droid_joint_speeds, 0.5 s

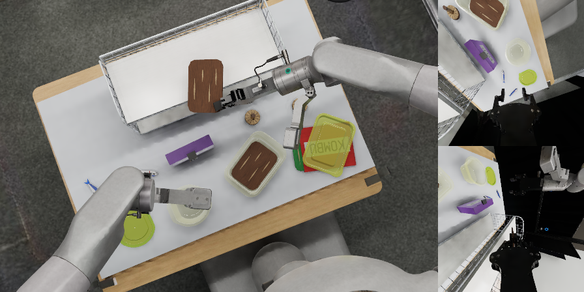R joints 67 39 -97 -77 -34 -39 -9, 444 16 265, 7 91 -40, 5 40 92, 4. L joints -96 54 126 -110 -9 26 -55, 332 240 192, 0 0 -100, -91 42 0, 50. Camera 285 88 1378, 7 -3 -100, -38 -92 0

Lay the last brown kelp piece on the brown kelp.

[-0.17, 0.29, -0.05, -0.61, 0.06, 0.55, 0.17, 1.00, 0.00, 0.00, 0.00, 0.00, 0.00, 0.00, 0.00, 0.29]
